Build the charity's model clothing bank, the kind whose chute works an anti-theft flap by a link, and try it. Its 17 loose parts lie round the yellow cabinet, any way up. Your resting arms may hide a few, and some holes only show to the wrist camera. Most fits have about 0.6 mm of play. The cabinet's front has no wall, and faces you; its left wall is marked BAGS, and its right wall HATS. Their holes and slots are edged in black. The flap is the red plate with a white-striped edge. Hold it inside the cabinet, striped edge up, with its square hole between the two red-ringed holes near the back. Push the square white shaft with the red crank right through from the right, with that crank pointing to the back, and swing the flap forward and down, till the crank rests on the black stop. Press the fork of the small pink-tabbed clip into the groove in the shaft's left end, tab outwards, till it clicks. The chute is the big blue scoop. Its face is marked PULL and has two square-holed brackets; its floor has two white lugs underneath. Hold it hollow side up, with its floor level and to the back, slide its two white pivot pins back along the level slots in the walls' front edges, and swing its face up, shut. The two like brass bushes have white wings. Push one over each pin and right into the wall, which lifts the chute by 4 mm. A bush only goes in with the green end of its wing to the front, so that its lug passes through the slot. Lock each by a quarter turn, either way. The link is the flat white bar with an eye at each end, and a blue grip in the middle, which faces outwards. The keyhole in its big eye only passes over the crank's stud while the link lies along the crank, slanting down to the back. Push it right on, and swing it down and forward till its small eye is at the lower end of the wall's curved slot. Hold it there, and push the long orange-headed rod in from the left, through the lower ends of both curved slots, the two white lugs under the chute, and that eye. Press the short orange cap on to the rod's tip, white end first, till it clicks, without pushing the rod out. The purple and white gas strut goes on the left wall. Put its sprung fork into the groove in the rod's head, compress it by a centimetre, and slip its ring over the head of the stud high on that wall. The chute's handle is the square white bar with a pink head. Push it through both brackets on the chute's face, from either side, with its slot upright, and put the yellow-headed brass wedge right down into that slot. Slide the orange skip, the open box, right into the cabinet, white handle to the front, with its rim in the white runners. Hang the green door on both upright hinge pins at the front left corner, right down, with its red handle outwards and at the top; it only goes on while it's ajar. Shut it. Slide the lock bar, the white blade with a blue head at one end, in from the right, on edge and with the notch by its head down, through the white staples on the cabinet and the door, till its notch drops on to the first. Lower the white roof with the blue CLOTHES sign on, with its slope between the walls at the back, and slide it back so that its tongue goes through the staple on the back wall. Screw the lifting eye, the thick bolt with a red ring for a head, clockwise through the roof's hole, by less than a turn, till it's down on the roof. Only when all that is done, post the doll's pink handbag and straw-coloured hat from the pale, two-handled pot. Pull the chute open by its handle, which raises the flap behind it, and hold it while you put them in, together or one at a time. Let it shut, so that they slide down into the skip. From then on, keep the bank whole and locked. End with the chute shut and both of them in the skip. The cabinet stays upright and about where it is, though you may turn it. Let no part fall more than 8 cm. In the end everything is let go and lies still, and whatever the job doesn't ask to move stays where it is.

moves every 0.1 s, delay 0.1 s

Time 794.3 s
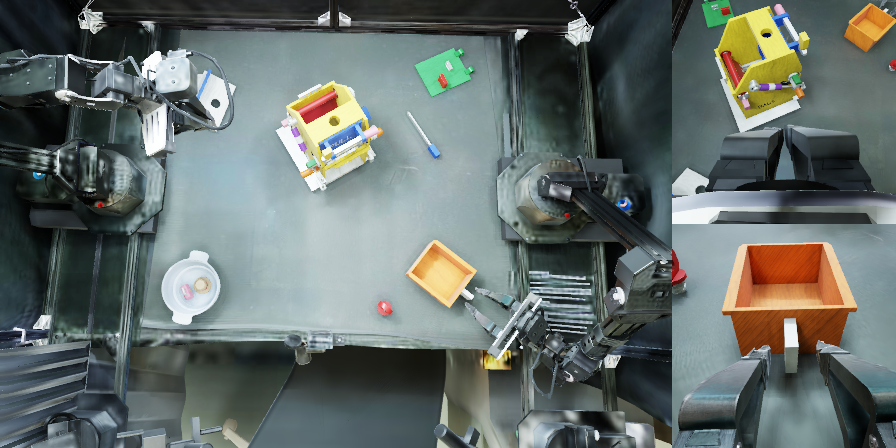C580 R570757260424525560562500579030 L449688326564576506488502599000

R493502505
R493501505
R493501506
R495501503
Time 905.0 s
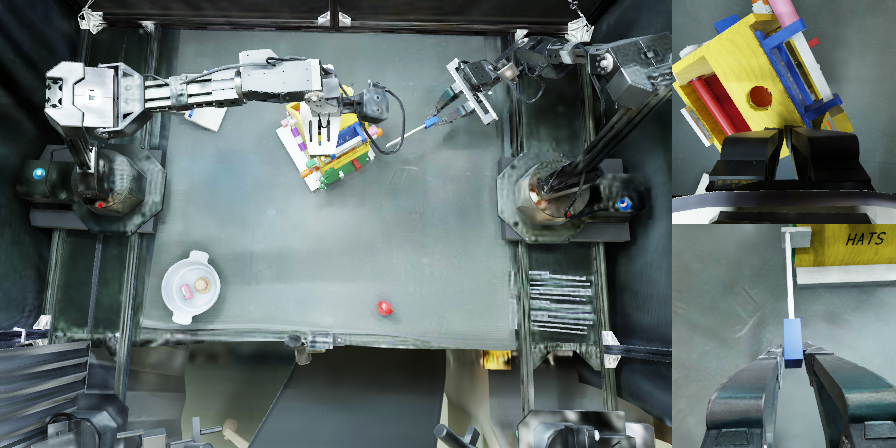C580 R550746351425549455449501586012 L491713334504600507496493600000

R499498500 L496511503
R499498500 L497511503
R499498500 L497512503
R499498500 L497512503
R499498500 L497512503
R499498500 L497512503
R499498500 L497512503
R499498500 L496511503
R499498501 L497512503
R499498500 L497512503
R499498500 L497512503
R499498500 L496512503
R499498501 L497512503
R499498500 L496511503
R499498501 L496512503
L496511503
L497512503
R499498501 L497511502
R499498501 L497511503
L497512503
R499504501 L497512503
R497510500 L497512503
R497515500 L497512503
R497517500500499499490 L497512503
R498512500 L497512503
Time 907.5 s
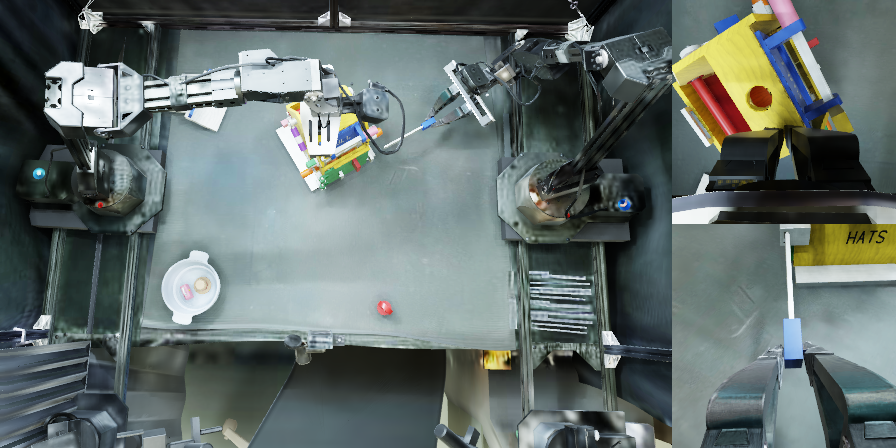C580 R549749351425548455449500586012 L491713334505600507496493600000

R496509499 L497512503
R494508498 L497512503
R494507498 L496513503
R494506497 L497511503
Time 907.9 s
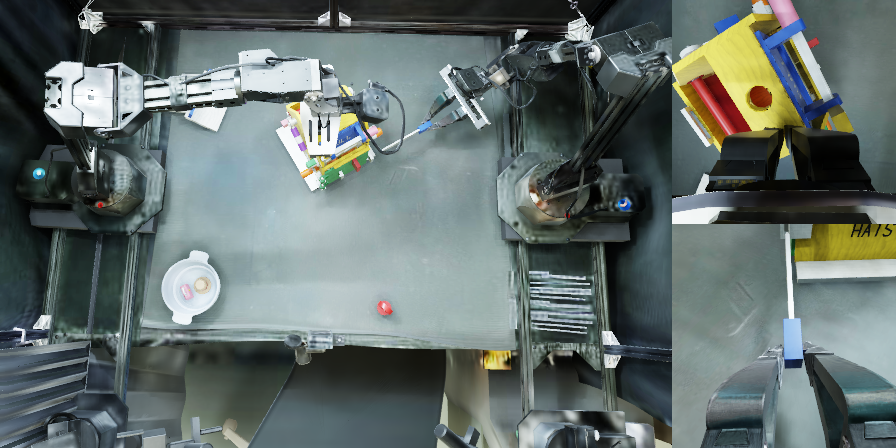C580 R547751350425548455449500586012 L491713334505600507496493600000

R494503497 L497511503
R494503495 L496512503
R494503496 L496511503
R497502497 L497511503
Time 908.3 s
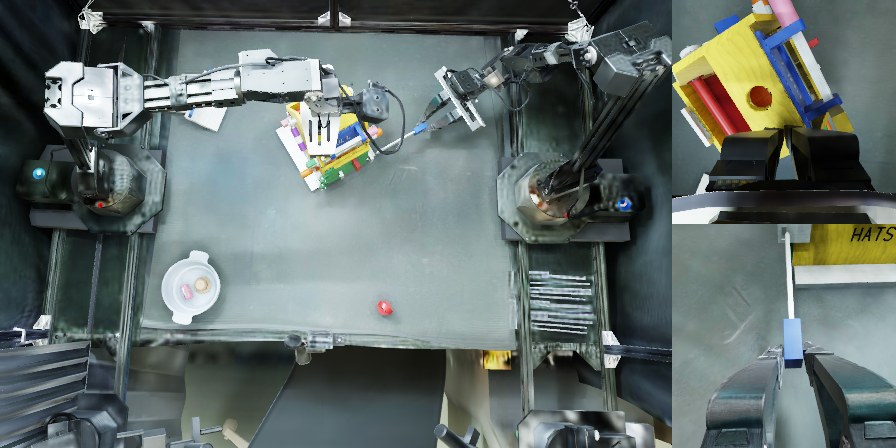C580 R545752350425549455448500586012 L491713334505600507496493600000

R500502497 L497512503
R501502498 L497512503
R501502498 L497512503
R502502498 L496511503
R502502498 L497512503
R501503497 L497512503
R502503498 L496511503
R502502498 L496511503
R502502498 L496512504
R502502498 L497512503
R502502498 L497512503
R502502498 L497512502
R501502497 L497512503
R502503498 L497512503
R502502498 L496512504
R501502498 L497512503
R502502498 L497512503
R502502498 L496512503
R502502498 L497512503
R502502498 L497512503
R502503498 L497512503
R501502499 L497512503
R501501498 L496512503
R501502498 L497512503
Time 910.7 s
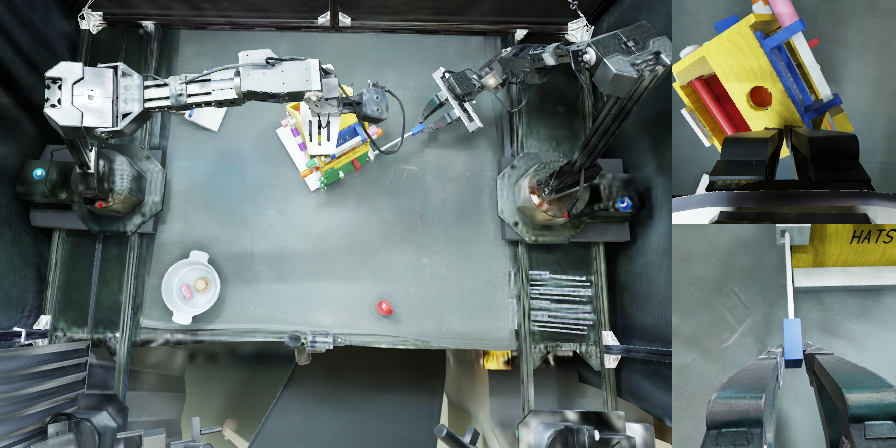C580 R544752350425549455449500586012 L491713334505600507496493600000

R501502497498500499490 L497512503
R502503496 L496511503
R502504496498500498490 L497512503
R501504495497499497490 L497511503
R502503495498500498490 L497511503
R501502497 L497512503
R501502498 L497511503
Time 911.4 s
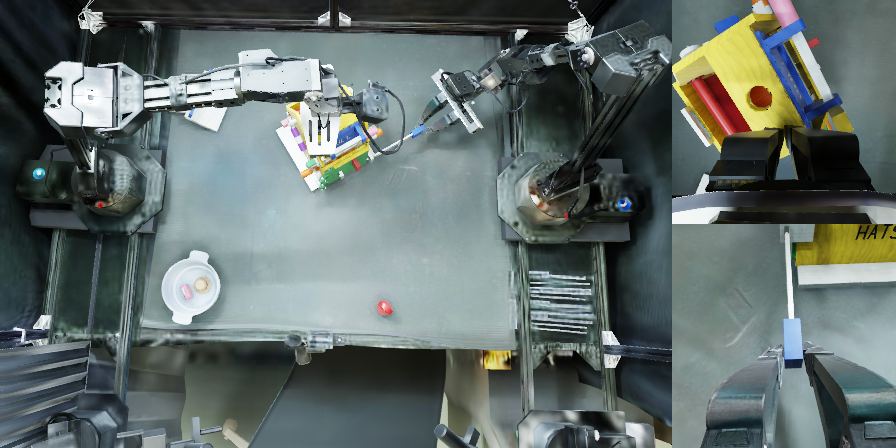C580 R544753349426549454448502586012 L491713334505600507496493600000

R501501499 L497512503
R501501498 L496512503
R501501498 L497511503
R501501498 L496512503
R501501498 L496512503
R501501498 L496512503
R501501499 L497512503
R501501498 L496511503
R501501498 L497512503
R501501498 L497512503
R501501498 L497511503
R501501498 L497511503
R499500498 L497512503
R496500497 L497511503
R495500495 L497511503
R494499495 L497511503
R495500495 L497512503
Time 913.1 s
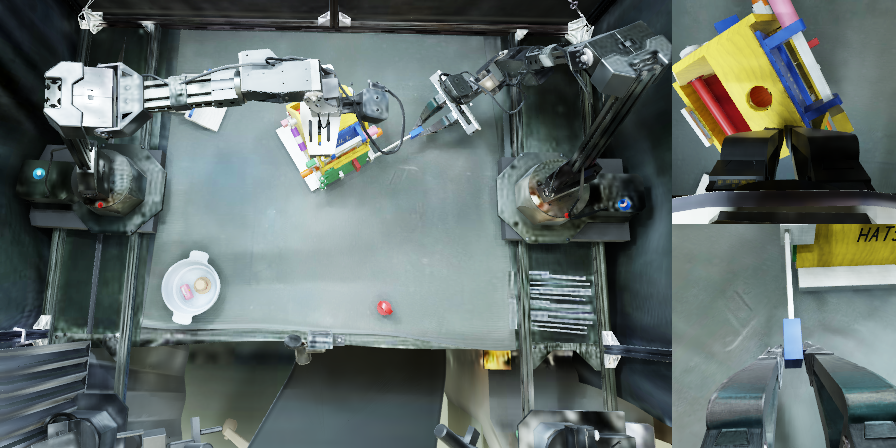C580 R543753348426549454448502586012 L491713334505600507496493600000

R495500495 L497511502
R495499496 L496511502
R495499495 L497512503
R495499495 L497512503
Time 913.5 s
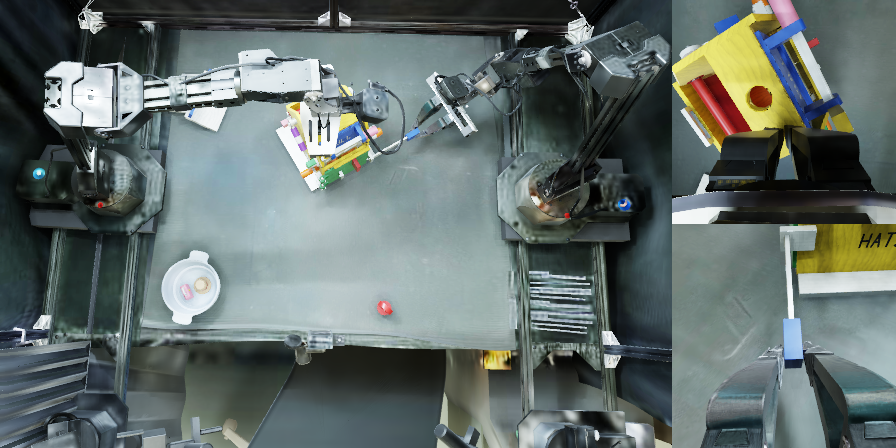C580 R541753347426549454448502586012 L491713334505600507496493600000

R495500495 L497512503
R497500496 L496511503
R499499498 L496511503
L497511503
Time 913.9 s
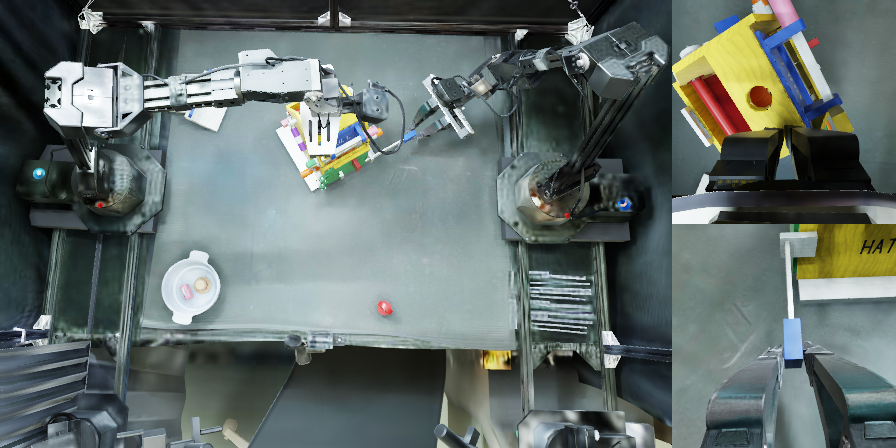C580 R539753346426549454448502586012 L491713334505600507496493600000

L497512503
L497512503
L497512503
L497512503
L496511503
L497512503
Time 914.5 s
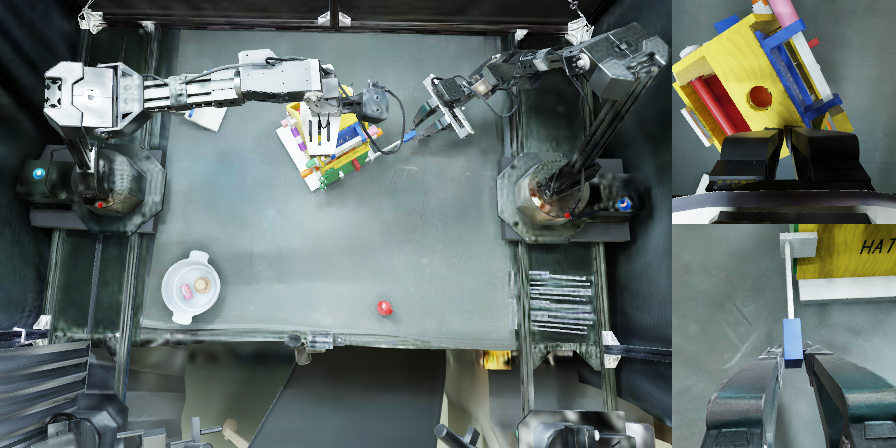C580 R539753346426549454449502586012 L491713334505600507496493600000

L497512503
R497500498 L497512503
R495500496 L497512503
R494500496 L496512503
R494500495 L497512503
R494500495 L496511503
R494500496 L497512502
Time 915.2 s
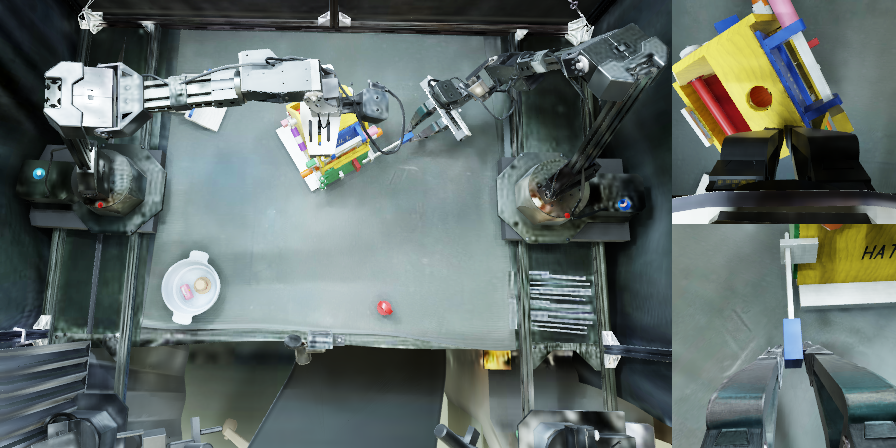C580 R537753345426549455449502586012 L491713334505600507496493600000

R494500496 L497511502
R493500496 L497512503
R494500495 L497512503
R494500495 L496511503
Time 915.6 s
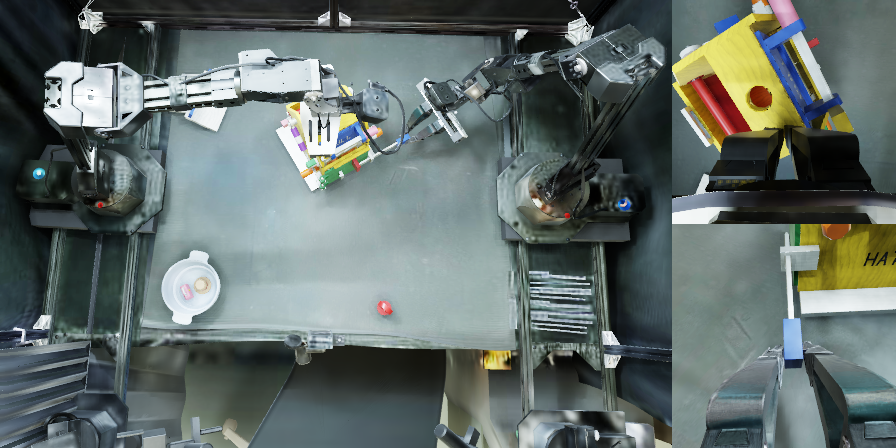C580 R535753343426549455449503586012 L491713334505600507496493600000

R493500494 L497512503
R493500496 L497512503
R494500495 L497512503
R493500495 L496512503
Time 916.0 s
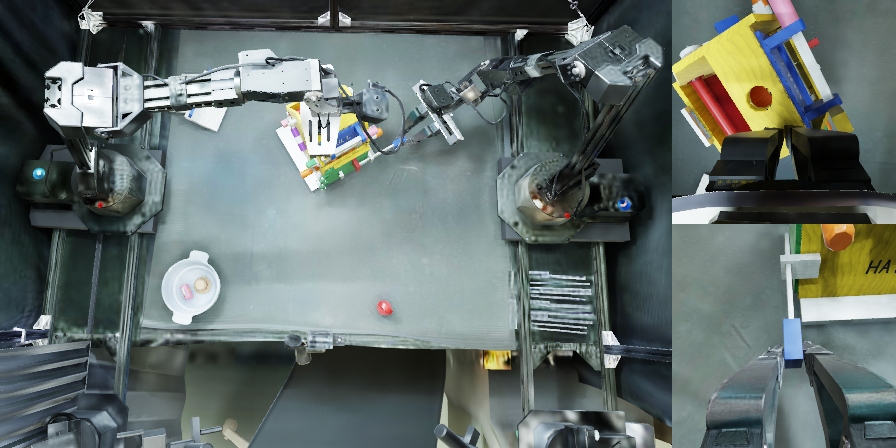C580 R533753342426549455449503586012 L491713334505600507496493600000

R494500495 L497511503
R493500495 L497512503
R493500495 L497512503
R493499495 L497512503
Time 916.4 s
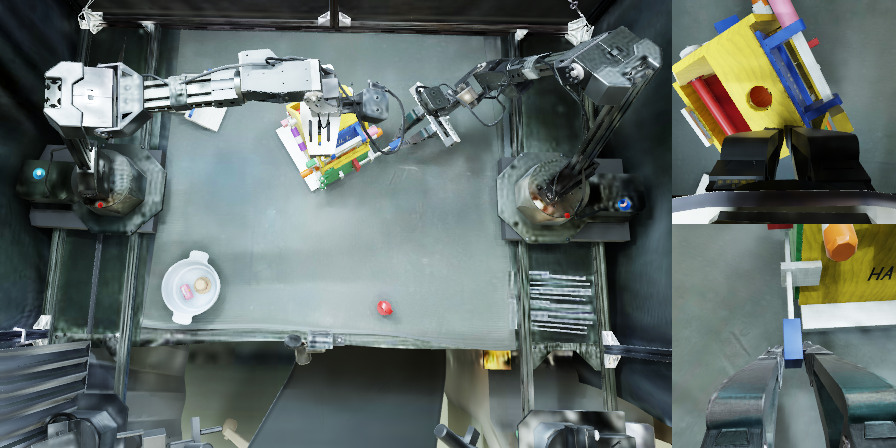C580 R531753341426549455449503586012 L491713334505600507496493600000

R493500495 L497512503
R493500495 L497512503
R493499495 L497512503
R495499497 L497511503
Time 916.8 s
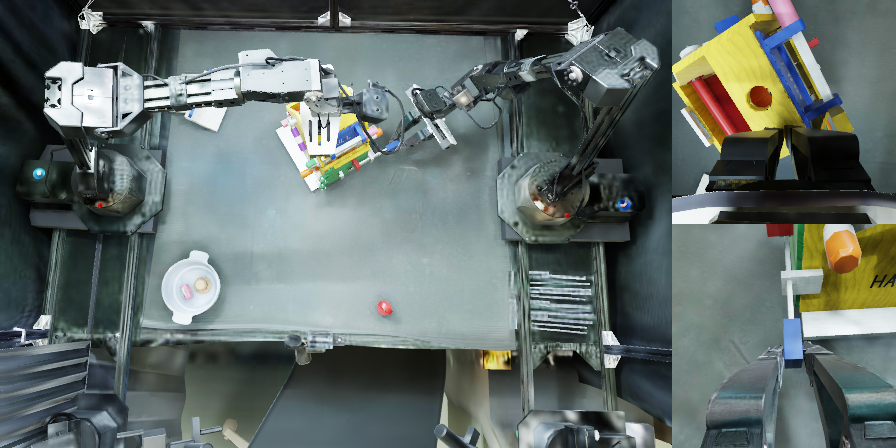C580 R529753340426549455450503586012 L491713334505600507496493600000

R496500498 L497512503
R498500497 L497512503
R498499498 L497512503
R498500499 L496512503
R498500499 L497512503
R498499498 L497512503
R498500498 L497512503
R498500499 L496511503
R498499499 L496512503
R498499498 L497512503
R498499498 L497512503
R498500498 L496511503
R498500499 L497512503
R498500498 L497512503
R498499499 L496512503
R498500498 L497512503
R498499498 L496511503
R498500498 L496511503
R498500498 L497512503
R498499498 L497512503
R498499498 L497512503
R497499498 L497512503
R498499499 L497512503
R498499498 L497511503
R496499498501497501490 L496511504
R494500497501497501490 L497511503
R491499496501497502490 L496512503
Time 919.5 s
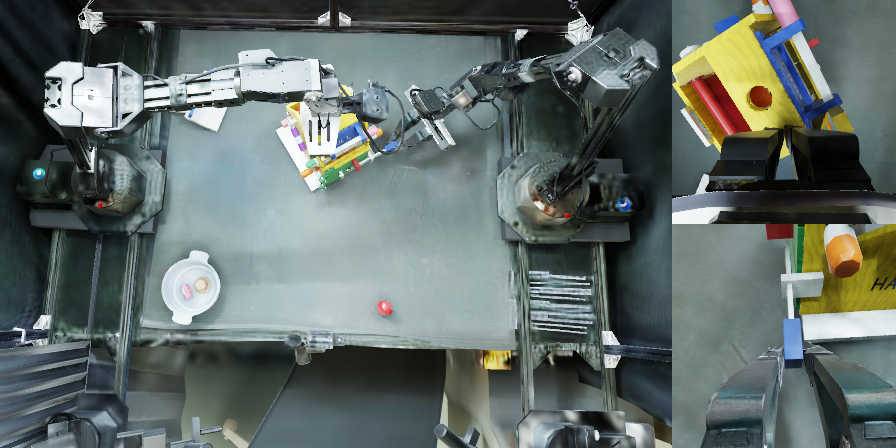C580 R529753339426549455450503586012 L491713334505600507496493600000

R491499496501497502490 L497512503
R491500495501497501490 L496511503
R491500495501497501490 L497512503
R490499494501497501490 L497512503
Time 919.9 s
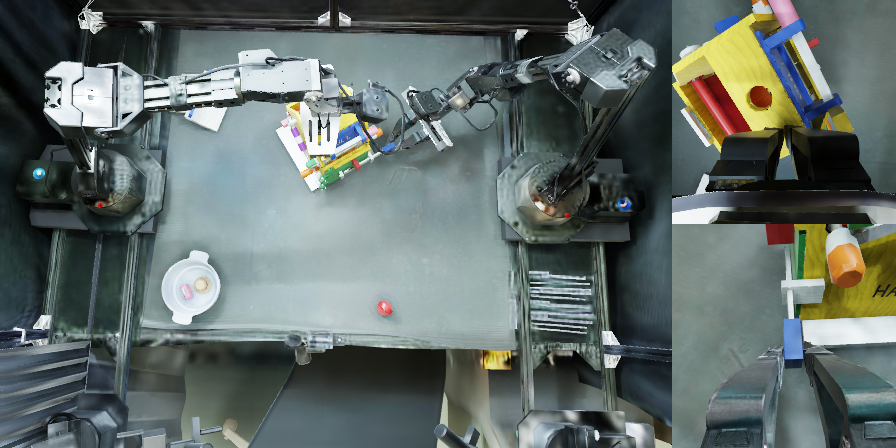C580 R527753339426549455449503586012 L491713334505600507496493600000

R490500494 L496512503
R490500494 L496511503
R491500494 L497512503
R490499494 L497512503
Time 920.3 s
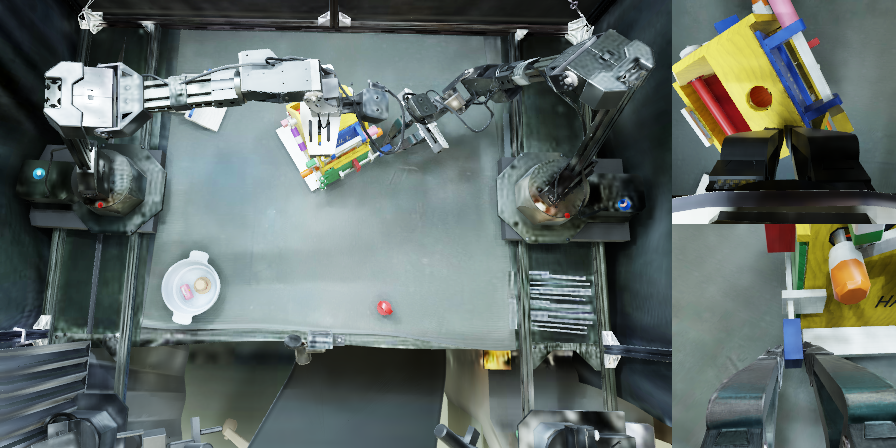C580 R525753337426550454448502586012 L491713334505600507496493600000

R490500494 L497512503
R491500494 L496511503
R491500494 L497512503
R491500494 L497511503
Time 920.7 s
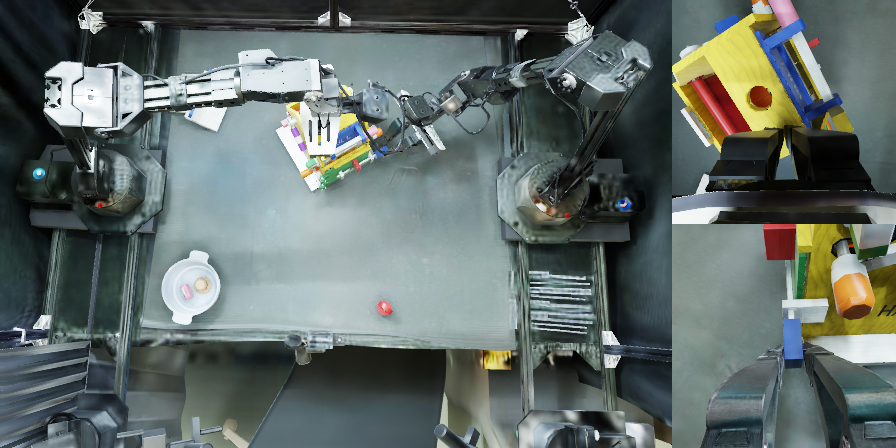C580 R523753336426549454448502586012 L491713334505600507496493600000

R490500494 L497511503
R493500495 L496511503
R494500496 L496511502
R495500497 L497512503
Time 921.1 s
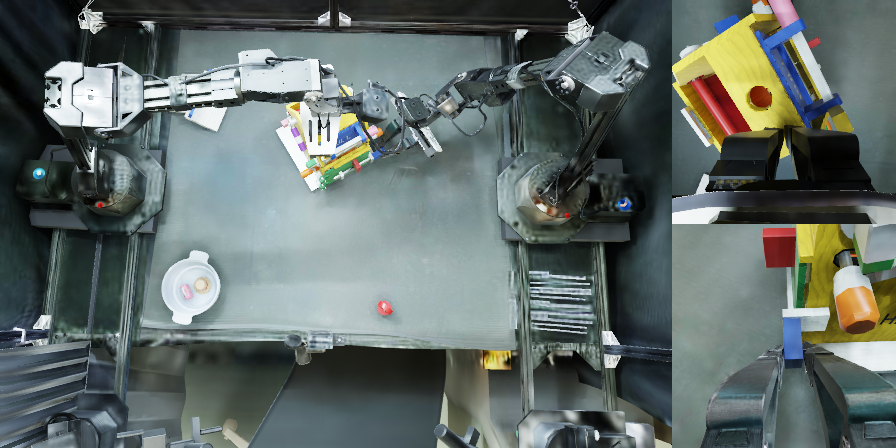C580 R522753335426549454448502586012 L491713334505600507496493600000

R496500497 L497511503
R495499498 L497512503
R496499497 L497512503
R496499497 L497512503
R496500497 L496512503
R495499498 L497512503
R496500498 L497512503
R496499497 L497512503
R496500497 L497512503
R496500497 L497512503
R496500498 L496513503
R496500497 L496512504
R495499498 L497512503
R496499497 L497512503
R496499497 L497512503
R496499497 L497512503
R496500498 L496512504
R496500497 L497512503
R500500500500500500490 L496512503
L497512503
L497512503
L497512503
R500502499 L496512503
R500502500 L497512503
R500503501 L497512503
R500504501 L497512503
R500505500 L497512503
R500505501 L497512503
R500500500 L497512503
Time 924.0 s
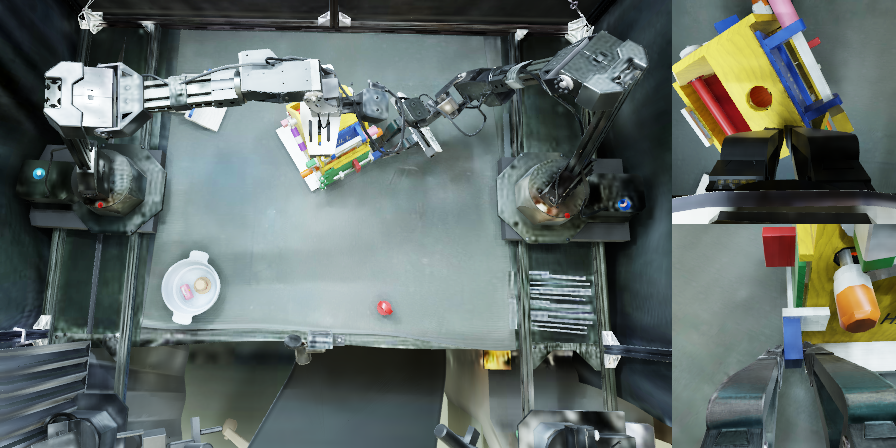C580 R522753335426549454448502585012 L491713334505600507496493600000

L496512503
L496512503
L496512503
R501501500501499500514 L497512503
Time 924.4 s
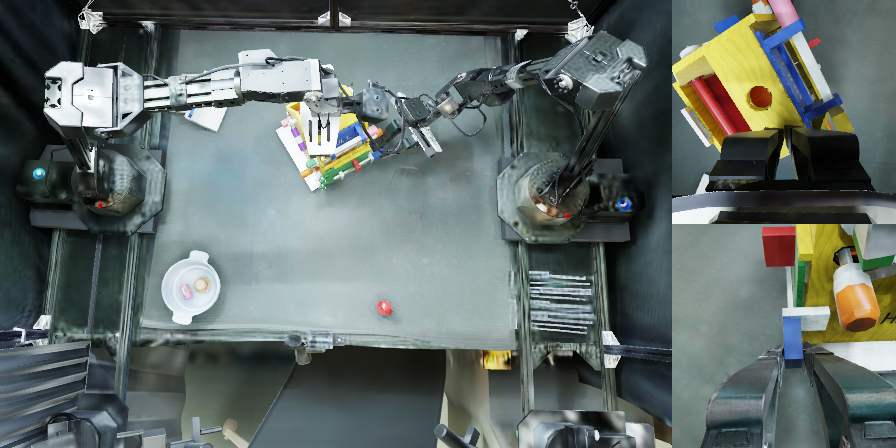C580 R522753335426549454448502586012 L491713334505600507496493600000

R500501500501500500510 L497512503
R500500501500500501507 L497512503
R500499502 L497512503
R500500504 L497512503
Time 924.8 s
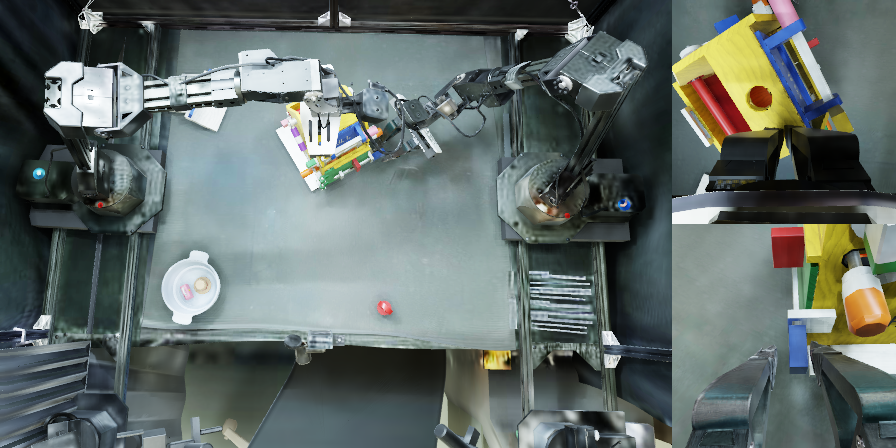C580 R522753334427549453447502585021 L491713334505600507496493600000

R500500504 L496511503
R501500504 L496511503
R500499505 L497512503
R501500504 L497512503
R500500505 L497512503
R501500504 L497512503
R500500505 L497512503
R501500503 L497512503
R500500505 L496511503
R500500505 L497512503
R501500504 L497511503
R501500504 L497511503
R500500504 L497511503
R500500505 L497511502
R500500504 L496512503
R500500504 L496512504
R500500505 L497512503
R500500505 L497512503
R500499505 L497512503
R500500505 L497512503
R500500505 L497512503
R500500505 L497512503
R501501503 L497512503
R500501503 L496511503
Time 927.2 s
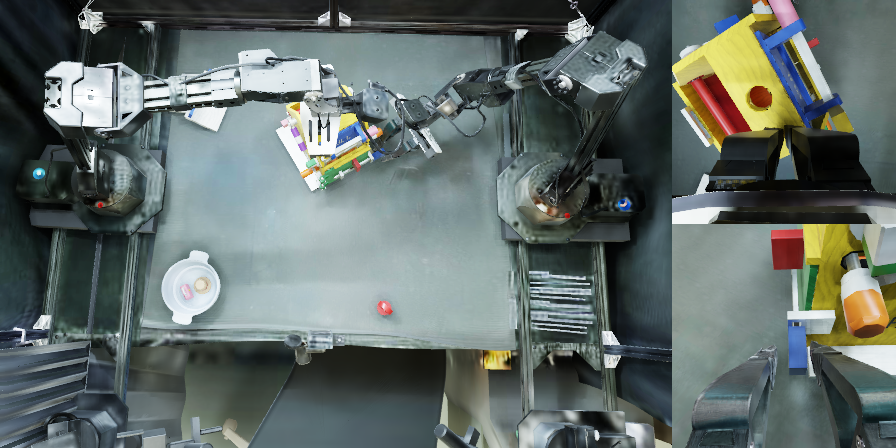C580 R521753335426549453447502585021 L491713334505600507496493600000

R500500502 L496511503
R501501502 L496512503
L498501502500500502500
R501501502 L499479501500500501500
R500500502 L500469500
L500472501
L498481500
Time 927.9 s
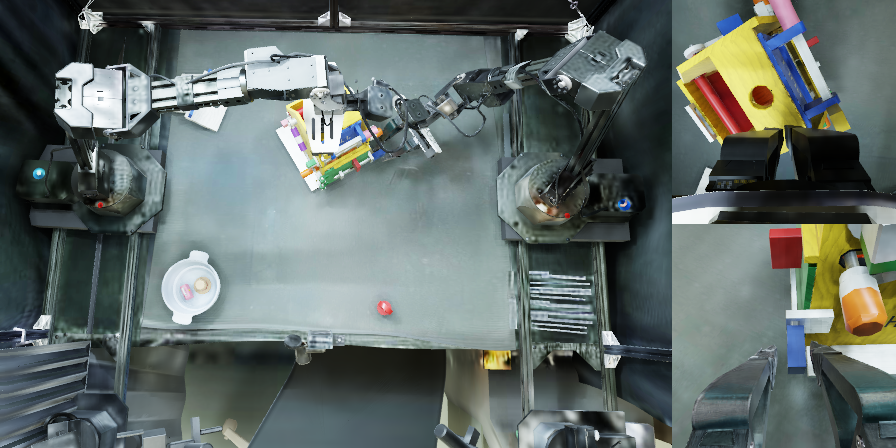C580 R521753335426549453447502585021 L491710334501600507496493600000

L498488502
L498489500
L498489500500500497500
L498489500500500497500
L498490500
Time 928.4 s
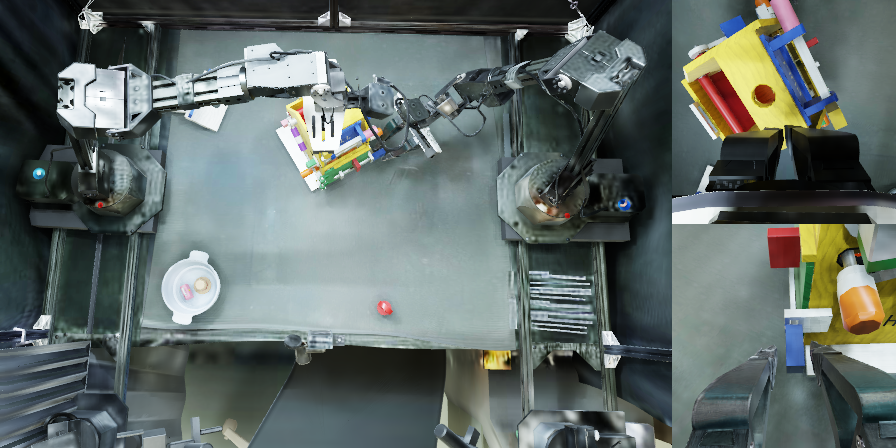C580 R521753335426548453448502585021 L492709334502600507496493600000

L497490501
L497490500
L497490501
L497490500
L497490501
L497489500
L497489500
L497489501
L497489501
L497490500
L497490500
L497490501
L497490500
L497490500
L497490500
L497489500
L497490500
L496490500
L497489500
R504497502 L488488502505507498535
R510496504 L480488503509514499535
R516489509502499500500 L463491506516525502525
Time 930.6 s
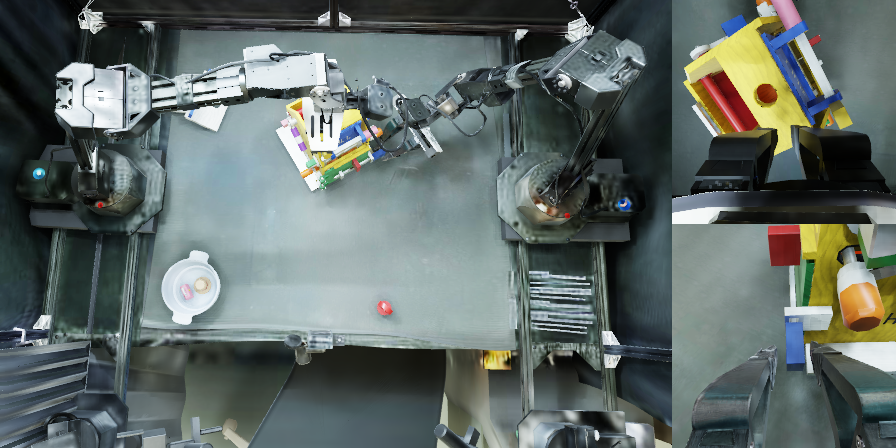C580 R522753335426549453447501585021 L490709335501599510501490599019

R519484512 L450495508520533505506
R520478514509499498510 L444505511522537510500
R520474515515499497510 L443513513522537513500
R511461517525503498506 L444521514520536517500
